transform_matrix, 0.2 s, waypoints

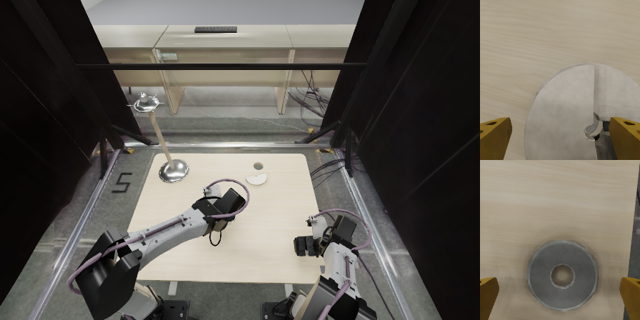R 220 -315 41, 40 5 -91, 9 -100 -1, 94. L 313 48 109, 57 18 -80, 27 -96 -2, 75. Camera -43 -57 830, 64 2 -76, 2 -100 -1
right matrix: 0.910 0.093 0.404 0.220 0.082 -0.996 0.046 -0.315 0.406 -0.009 -0.914 0.041; gripper: 0.094
left matrix: 0.772 0.272 0.575 0.313 0.204 -0.962 0.181 0.048 0.602 -0.023 -0.798 0.109; gripper: 0.075

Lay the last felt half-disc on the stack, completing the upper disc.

right matrix: 0.912 0.105 0.398 0.219 0.094 -0.994 0.045 -0.315 0.400 -0.004 -0.916 0.041
left matrix: 0.737 0.261 0.623 0.315 0.236 -0.964 0.125 0.046 0.633 0.054 -0.772 0.143; gripper: 0.076
